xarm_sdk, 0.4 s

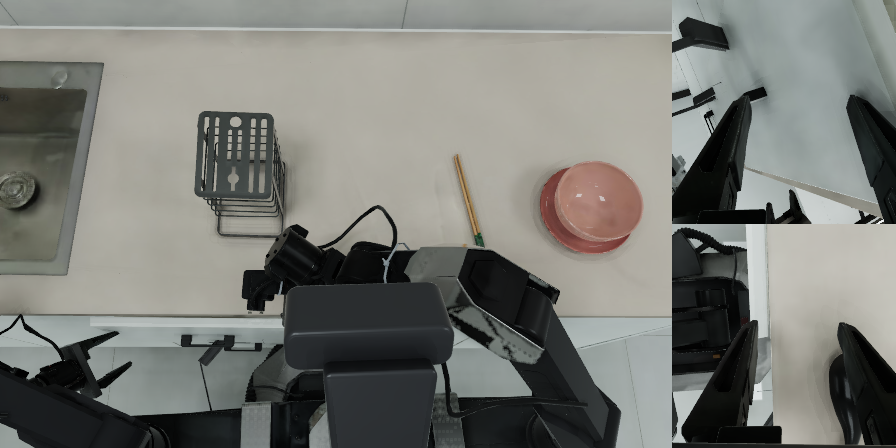R 206 96 67, 9 45 -89, 100 -7 6, 43. L 150 425 -99, 52 -61 -60, 85 37 37, 56. Camera 28 32 939, 33 -2 -94, -3 -100 1
right.set_servo_cartesian([205.7, 95.8, 67.1, 176.2, -26.9, 87.5])
right.set_gripper_position(347)
left.set_servo_cartesian([150.3, 424.7, -99.3, 148.1, 45.5, 89.6])
left.set_gripper_position(446)

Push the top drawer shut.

right.set_servo_cartesian([228.7, 30.8, 75.9, 178.1, -23.7, 87.2])
right.set_gripper_position(356)
left.set_servo_cartesian([179.4, 423.6, -97.6, 146.7, 45.0, 87.9])
